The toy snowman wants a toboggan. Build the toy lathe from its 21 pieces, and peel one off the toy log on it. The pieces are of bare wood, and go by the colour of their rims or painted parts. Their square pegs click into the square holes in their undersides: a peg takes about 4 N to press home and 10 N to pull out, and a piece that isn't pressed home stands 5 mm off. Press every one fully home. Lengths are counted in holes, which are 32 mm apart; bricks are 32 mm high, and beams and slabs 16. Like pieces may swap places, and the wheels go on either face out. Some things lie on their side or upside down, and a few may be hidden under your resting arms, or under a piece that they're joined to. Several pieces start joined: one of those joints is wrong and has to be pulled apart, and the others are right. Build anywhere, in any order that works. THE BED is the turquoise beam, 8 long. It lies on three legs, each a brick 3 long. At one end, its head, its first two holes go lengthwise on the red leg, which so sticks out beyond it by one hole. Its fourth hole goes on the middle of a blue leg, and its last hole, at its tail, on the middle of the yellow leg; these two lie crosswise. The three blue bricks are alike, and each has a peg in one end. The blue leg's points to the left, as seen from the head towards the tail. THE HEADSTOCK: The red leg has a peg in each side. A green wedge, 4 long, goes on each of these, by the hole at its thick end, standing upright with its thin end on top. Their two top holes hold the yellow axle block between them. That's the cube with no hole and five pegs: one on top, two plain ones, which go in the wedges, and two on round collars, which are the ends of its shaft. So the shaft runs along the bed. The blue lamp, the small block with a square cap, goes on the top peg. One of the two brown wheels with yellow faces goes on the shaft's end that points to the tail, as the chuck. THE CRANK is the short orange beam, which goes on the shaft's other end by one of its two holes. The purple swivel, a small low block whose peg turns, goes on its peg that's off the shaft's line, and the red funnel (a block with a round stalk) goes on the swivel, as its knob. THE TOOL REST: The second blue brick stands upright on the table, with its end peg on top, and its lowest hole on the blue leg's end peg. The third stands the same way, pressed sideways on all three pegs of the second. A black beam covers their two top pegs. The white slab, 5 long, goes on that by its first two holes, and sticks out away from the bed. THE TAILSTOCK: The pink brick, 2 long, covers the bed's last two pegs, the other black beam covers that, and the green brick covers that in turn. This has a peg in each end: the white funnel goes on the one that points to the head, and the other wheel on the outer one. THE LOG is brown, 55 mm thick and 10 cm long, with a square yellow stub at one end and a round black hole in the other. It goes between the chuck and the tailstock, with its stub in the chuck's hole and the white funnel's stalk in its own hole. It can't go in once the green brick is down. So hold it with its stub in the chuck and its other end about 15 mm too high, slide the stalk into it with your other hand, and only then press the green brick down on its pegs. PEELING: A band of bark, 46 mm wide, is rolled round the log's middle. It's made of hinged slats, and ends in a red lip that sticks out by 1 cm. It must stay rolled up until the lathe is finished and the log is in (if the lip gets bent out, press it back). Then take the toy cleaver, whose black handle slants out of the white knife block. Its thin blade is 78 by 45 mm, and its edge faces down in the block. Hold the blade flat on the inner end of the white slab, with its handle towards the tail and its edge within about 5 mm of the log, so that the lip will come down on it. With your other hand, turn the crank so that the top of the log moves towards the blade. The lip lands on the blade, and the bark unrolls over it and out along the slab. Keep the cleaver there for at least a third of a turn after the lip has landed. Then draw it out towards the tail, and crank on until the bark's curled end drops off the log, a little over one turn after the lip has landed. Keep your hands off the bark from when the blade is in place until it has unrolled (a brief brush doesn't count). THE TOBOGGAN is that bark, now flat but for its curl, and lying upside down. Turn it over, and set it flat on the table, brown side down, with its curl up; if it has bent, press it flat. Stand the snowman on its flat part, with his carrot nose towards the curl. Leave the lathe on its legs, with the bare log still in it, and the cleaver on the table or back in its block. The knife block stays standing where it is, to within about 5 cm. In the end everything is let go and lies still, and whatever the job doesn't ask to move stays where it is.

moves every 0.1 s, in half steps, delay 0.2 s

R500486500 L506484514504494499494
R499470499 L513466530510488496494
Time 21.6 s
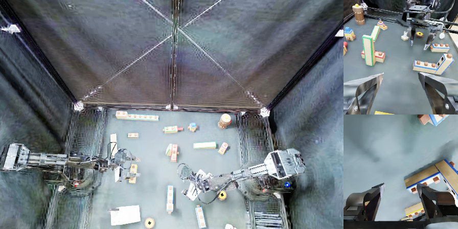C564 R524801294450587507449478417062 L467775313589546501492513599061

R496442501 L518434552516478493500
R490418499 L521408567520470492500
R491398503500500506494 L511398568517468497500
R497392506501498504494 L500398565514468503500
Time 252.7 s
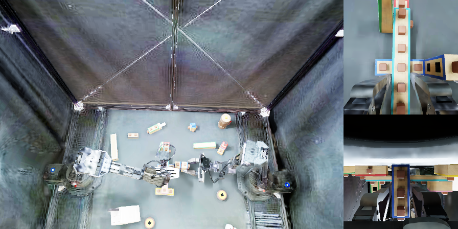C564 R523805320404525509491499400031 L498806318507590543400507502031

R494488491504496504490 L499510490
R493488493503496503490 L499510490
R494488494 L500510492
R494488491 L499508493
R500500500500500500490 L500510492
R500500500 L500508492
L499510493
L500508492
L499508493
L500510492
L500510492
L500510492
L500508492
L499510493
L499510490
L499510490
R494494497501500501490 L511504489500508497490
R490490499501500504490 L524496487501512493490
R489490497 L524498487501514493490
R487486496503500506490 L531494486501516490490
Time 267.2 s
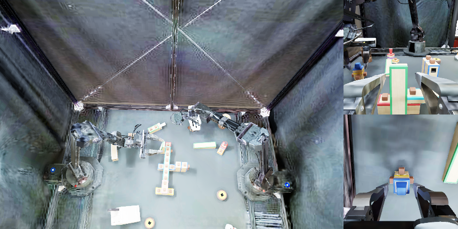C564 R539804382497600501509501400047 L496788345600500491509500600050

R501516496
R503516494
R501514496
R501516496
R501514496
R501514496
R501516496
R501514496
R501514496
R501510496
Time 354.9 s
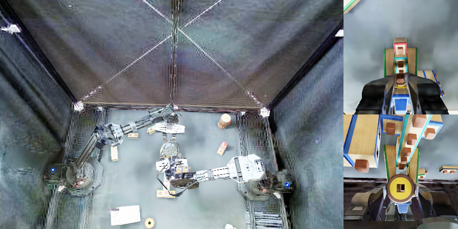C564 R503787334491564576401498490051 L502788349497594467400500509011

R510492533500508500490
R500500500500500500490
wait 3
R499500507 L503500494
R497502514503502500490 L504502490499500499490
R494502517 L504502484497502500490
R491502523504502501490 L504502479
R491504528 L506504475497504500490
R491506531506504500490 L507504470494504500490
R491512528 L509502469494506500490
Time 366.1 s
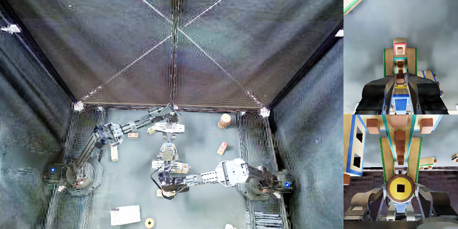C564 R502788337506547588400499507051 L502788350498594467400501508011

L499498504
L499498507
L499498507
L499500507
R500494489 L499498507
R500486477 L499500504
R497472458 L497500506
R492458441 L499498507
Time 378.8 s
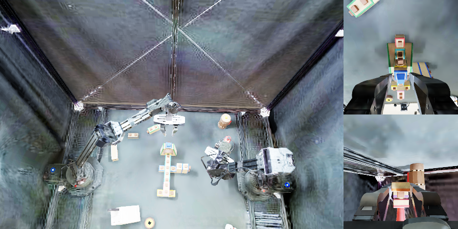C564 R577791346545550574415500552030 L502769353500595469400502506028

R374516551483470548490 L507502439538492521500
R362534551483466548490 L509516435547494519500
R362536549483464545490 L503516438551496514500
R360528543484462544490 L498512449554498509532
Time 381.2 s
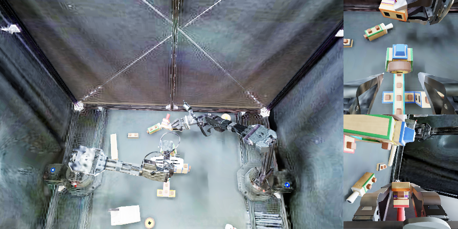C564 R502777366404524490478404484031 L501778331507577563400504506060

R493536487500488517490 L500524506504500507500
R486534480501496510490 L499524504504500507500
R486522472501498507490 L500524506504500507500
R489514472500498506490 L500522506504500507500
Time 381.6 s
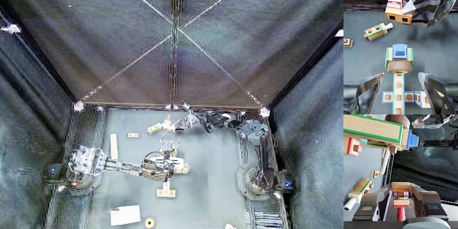C564 R505781366404509474495401484031 L501778331507577563400505506060

R492506477500498506490 L500522506506502509500
R493500487 L499524504506502509500
R496494493 L499524504504500510500
R493490493500498506490 L499524504503500509500
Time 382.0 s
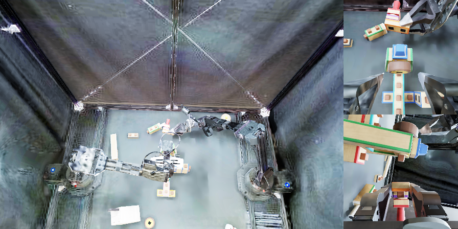C564 R505785362404509473495401484031 L501778331507577563400505506060

R494490494500498506490 L500522503504502507500
R494490494 L501522504504502507500
R493488496500498506490 L500522503504502507500
R493488496501500507490 L500522503504502507500
R493488496501498507490 L501520504504502507500
R494490494 L501520504504502507500
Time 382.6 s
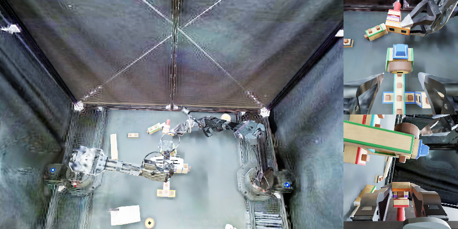C564 R505786362404509474495401484031 L501779331506577563400504505060

R494490494 L500522503504502507500
R493488496 L501520504504502507500
R493488496 L500522503504502507500
R493488496 L500522503504502507500
R493488496 L501520504504502507500
R493488496 L499522504504502507500
R494488497 L501520504504502507500
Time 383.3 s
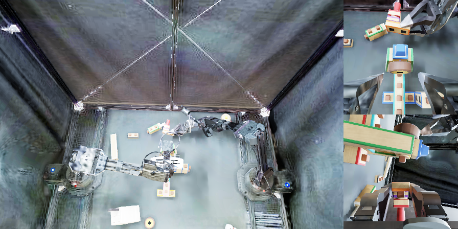C564 R505786362404509473496401484031 L501779331507577563400504505060

R496492499 L500520503504500507500
R496494501 L500520503504500507500
R497494503 L501520504504502507500
R497496503 L503520503503502506500
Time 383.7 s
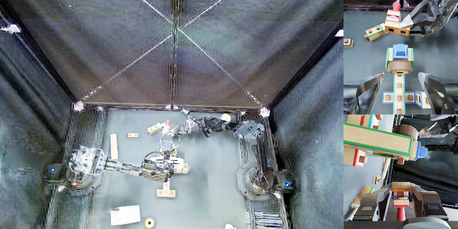C564 R504785361404507473497401484031 L501779331506577563400504505060

R497494503 L503520503503502506500
R497494503 L501522504504502507500
R497494503 L501520504504502507500
R497494503 L501520504504502507500
R497496503 L501520504504502507500
R499496501 L500520503504500507500
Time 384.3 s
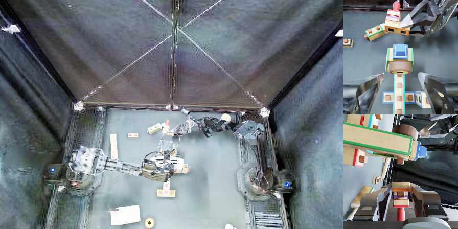C564 R504785361404507473497401484031 L501779331506577563400504505060

L501520504504502507500
L501520504504502507500
L503528509503502506500
L501534516504500507500
R499496501 L500540520504500507500
L498544524504500507500
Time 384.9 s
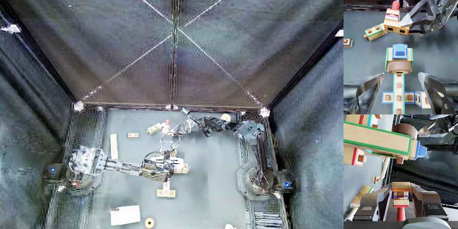C564 R504785361404507473498401484031 L501779331507577563400504506060

L498542518504502507500
L498540518504502510500
L498538516504502510500
L498538516503500509500
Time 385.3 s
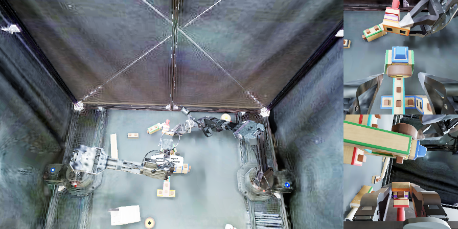C564 R504785361404507473498401483031 L502782334507577563400505505060

L498538516504500507500
L498538516506502509500
L496536513504502510500
L497530508503502509500
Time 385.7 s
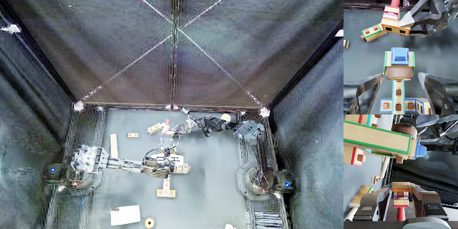C564 R504784361404506473498401483031 L502784335507577563400505505060

L497528506503502509500
L497526506504502507500
L497526506503500509500
L497526506503500509500
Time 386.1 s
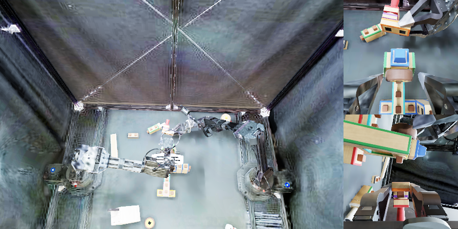C564 R504784361404506473498401483031 L502785336507577563400505506060

L497524506503500509500
L499522504504502507500
L499524504503500509500
L497524503504502507500
L499524504504502507500
L499522504504502507500
L500522503504502507500
L500522503504502507500
L497524503503500509500
L497524503503500509500
L499524501503502509500
L500522503504502507500
L500522503503502506500
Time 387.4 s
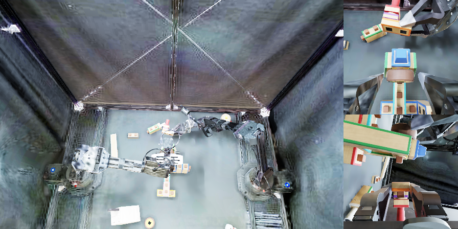C564 R504784361404506473498401483031 L502785336506577563400504505060

L500522503503502506500
L500522503504502507500
L497522503503500509500
L497522503504500507500
L500522503504502507500
L500522503503502509500
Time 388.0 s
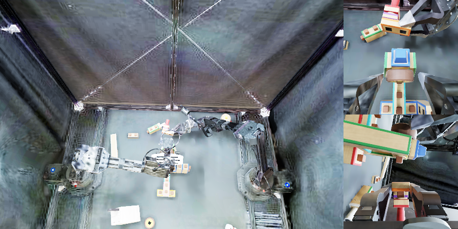C564 R504784361404506473498401483031 L502785336506577563400504505060

L499522501501502507500
L500522503504502507500
L500522503504502507500
L500522503504502507500
L499522504504502507500
L500522503504502507500
L499522501501502507500
L499524501503502509500
L500520503503502506500
L500522503504502507500
L500522503504502507500
L497522503504502507500
L497522503503502509500
L499522501503502509500
L499522501504500507500
L500520503504502507500
L499522501503502509500
L499522501501502507500
L500522503503502506500
L500520503503502506500
L500522503504502507500
L499522504504502507500
L499520504504502507500
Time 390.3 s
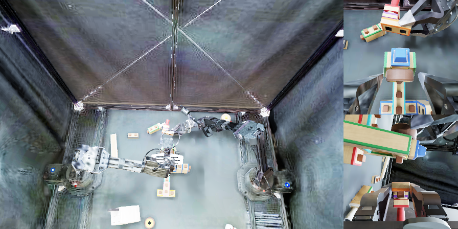C564 R504784361404506473498401483031 L502785336507577563400504505060

L497522503503502509500
L497520503504500507500
L497522503504500507500
L497522503503502509500
L500520503503502509500
L500522503504502507500
L500520503504502507500
L500522503504502507500
L500520503504502507500
L500522503504502507500
L500522503503502509500
L500522503503502509500
L500522503503502506500
L500522503504502507500
L499520501503502509500
L499520501503502509500
L500522503504502507500
L500522503504502507500
L500520503503502506500
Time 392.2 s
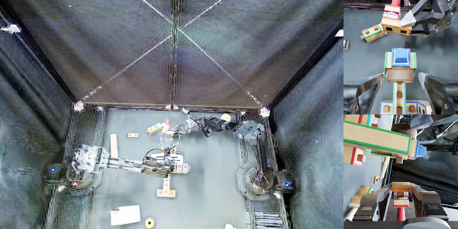C564 R504784361404506473498401483031 L502785336506577564400504505060

L500522503503502506500
L500522503503502509500
L497520503503502509500
L497522503504502507500
L500520503504502507500
L499520501503502509500
L500522503503502509500
L499522501503502509500
L500522503504502507500
L500522503504502507500
L500522503503502506500
L500522503503502506500
L500520503504502507500
L497520503503502509500
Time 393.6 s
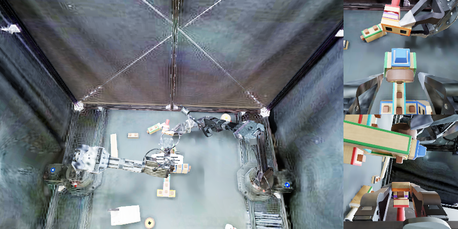C564 R504784361404506473498401483031 L502785336507577563400504505060

L497520503503502509500
L499520501503502509500
L500520503504502507500
L500520503504502507500
L500510503501500504500
L503498500499500499500
L503496500500500497460
L503498503501500499460
L501502504501500501460
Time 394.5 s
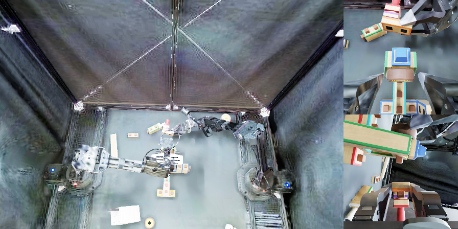C564 R504784361404506473498401483031 L502785336507578563400505505053

L500502503503502503460
L501502501503502503460
L501502501503502500460
hold
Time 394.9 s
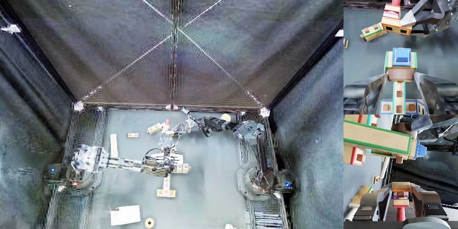C564 R504784361404506473498401483031 L502785336507578562400505505045

L501502504
hold
hold
hold
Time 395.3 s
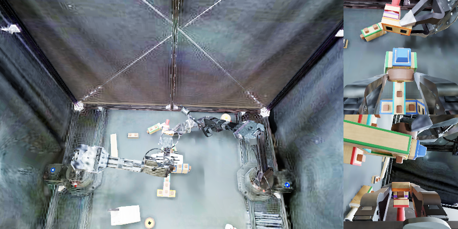C564 R504784361404506473498401483031 L502785336507578562400505505045

hold
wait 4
L499504501
L500504500
hold
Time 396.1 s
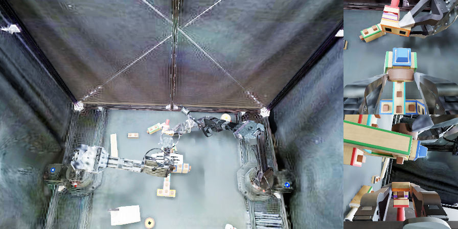C564 R504784361404506473498401483031 L502784336508577563400506505045

hold
L497504500
hold
L499504499
hold
L500504500
hold
L500502500500500503516
L500504500500500503516
L501504499499500501513
L501504496
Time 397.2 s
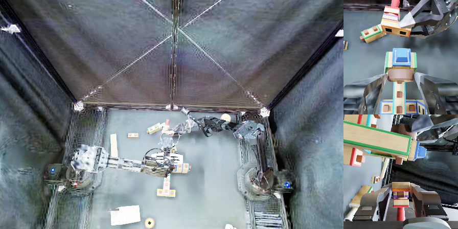C564 R504784361404506473498401483031 L502784337507577564400505505053

L501504496
L501504496
L501506496
L501504496
L501504496
L501504496
L503504497
L503504497
L503504497
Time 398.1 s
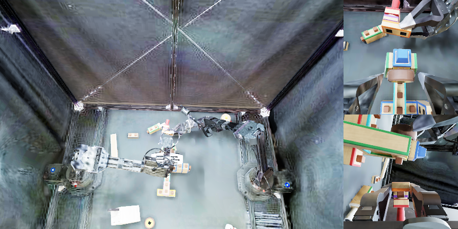C564 R504784361404506473498401483031 L501784337507577564400505505060

L501504499
L503502497
hold
L501504499
L501504499
L501504499
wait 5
L499490493
L497480486
L496464470
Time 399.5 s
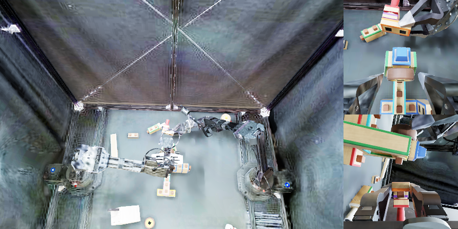C564 R504784361404506473498401483031 L502785336507577563400505505060

L496448459
L496434445
L496420442
L495424449
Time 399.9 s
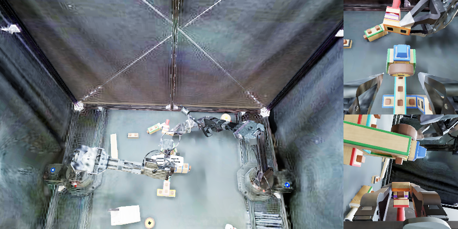C564 R504784361404506473498401483031 L501782334505577563400503505060

L493434459
L493454476
L494470489
L496478496
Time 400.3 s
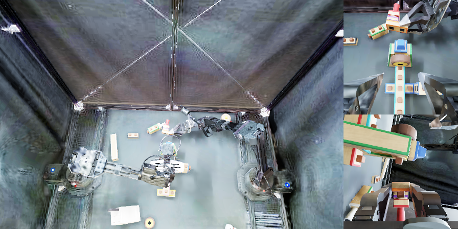C564 R504784361404506473498401483031 L501772325505577563400503505060

L497480497
L497480497
L497478497
L497480497
L497480497
L497480497
L497480497
L497480497
L497484497
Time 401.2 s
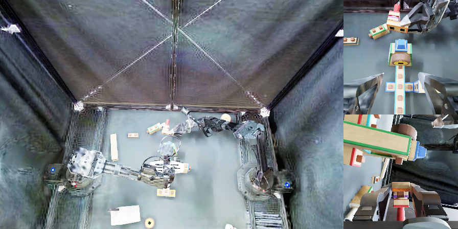C564 R504784361404506473498401483031 L501771324505577563400503505060

L500490497
L500494497
L500494497
L499496499
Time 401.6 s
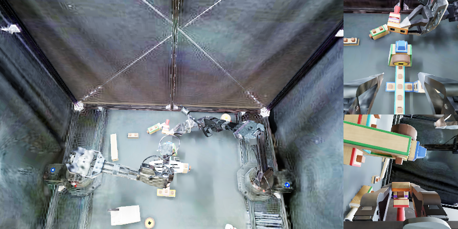C564 R504784361404506473498401483031 L500769324506577563400504505060

L500496497
L500500500
hold
hold
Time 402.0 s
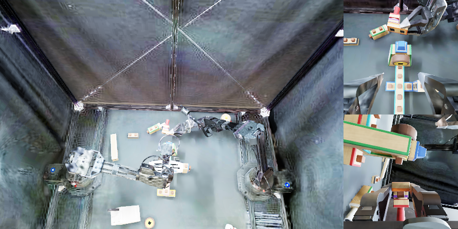C564 R504784361404506473498401483031 L500768323507577563400505505060

L503516509501500501500
L504532518503500503500
L505552534504500507500
L501574547504500510500
L498572547504500510500
L496560538503498509500
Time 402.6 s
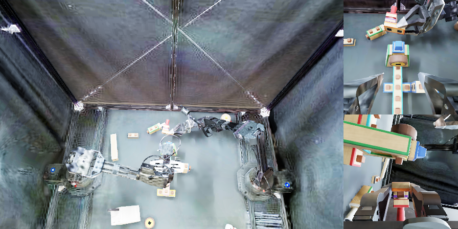C564 R504784361404506473498401483031 L502771325509577563400505507060

L496548527501498507500
L496542521501498507500
L494536517501498507500
L493532513501498507500
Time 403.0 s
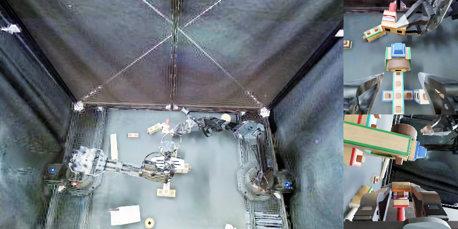C564 R504784361404506473498401483031 L502777330508577564400504508060

L491528511501498507500
L493526510503496506500
L491528508501496507500
L493526510501498507500
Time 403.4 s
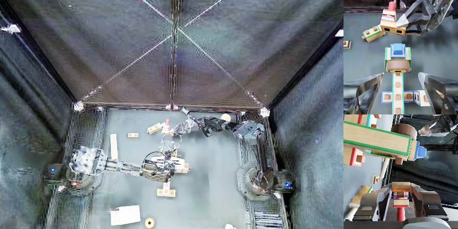C564 R504784361404506473498401483031 L503778331508577564400504508060

L493524510501498507500
L493524510501498507500
L490524510501496507500
L493524510503496506500
L491524508501498507500
L491526508501498507500
L493524510501496507500
L493524510503498506500
L491526508501498507500
L493524507
L491524508500496506500
L494522508
L493524507501498507500
L491524508500498506500
L493524510501498504500
L493522510501496504500
L491522508501496507500
L491520508501496507500
L494520508501498504500
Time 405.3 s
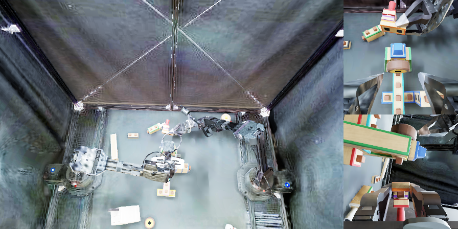C564 R504784361404506473498401483031 L502779331508577564400503508060

L497520508
L496520507
L494520508501496504500
L493520510501498507500
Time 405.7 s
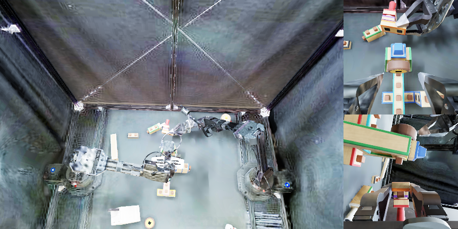C564 R504784361404506473498401483031 L502779331508577564400503508060

L491528514501496507500
L494534517501496504500
L494542525500498506500
L494544528503496506500
L491542525501496507500
L491540523501498507500
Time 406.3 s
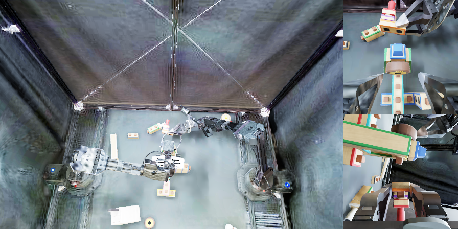C564 R504784361404506473498401483031 L503780332508577564400504508060

L491538520501498507500
L494540520501498507500
L493538521501496507500
L491538520503498506500
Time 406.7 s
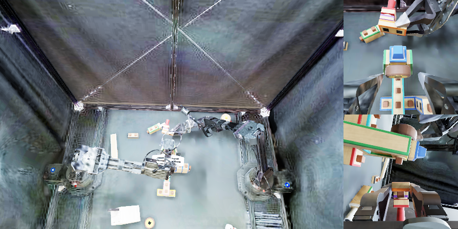C564 R504784361404506473498401483031 L503783335508577564400504508060

L490534518503496506500
L491530511501498507500
L490526510501496507500
L490526510501496507500
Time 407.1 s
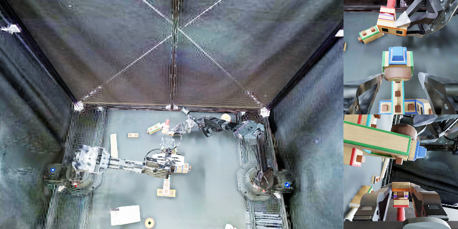C564 R504784361404506473498401483031 L503784336508576564400504508060

L491524508500498506500
L491524508500498506500
L491524508500498506500
L490524510500496506500
